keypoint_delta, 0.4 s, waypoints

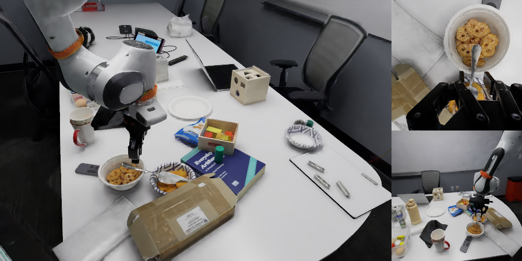R -166 520 568, -13 99 0, 0 0 100, 38. Camera 655, 2 59 80, 100 -3 0

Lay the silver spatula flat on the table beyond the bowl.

R499506506496499507500499498
